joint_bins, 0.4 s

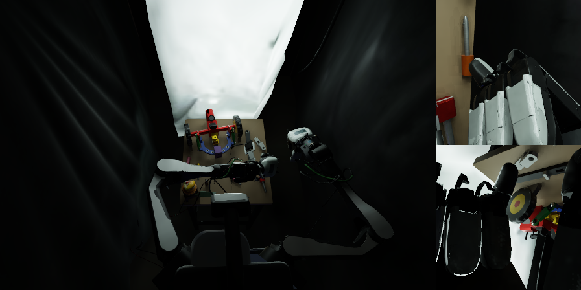R joints -1 -33 55 -19 -34 -47, 433 -306 146, -7 55 -83, -99 3 11, 48, tips 48 107 63, 49 34 70, 27 74 -2, 39 71 -18, 48 69 -36. L joints 18 -105 69 49 17 72, 420 -172 56, 26 3 -97, 13 -99 0, 35, tips 32 -109 65, 36 -39 73, 25 -74 9, 40 -72 -4, 57 -69 -15. Camera -100 38 1163, 49 -1 -87, 1 -100 1

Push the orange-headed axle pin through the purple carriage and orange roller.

128 128 128 128 128 128 121 128 128 128 128 128 128 128 128 128 128 128 128 128 128 128 131 120 135 138 126 119 82 128 128 128 128 128 128 128 128 128 128 128 128 128 128 128
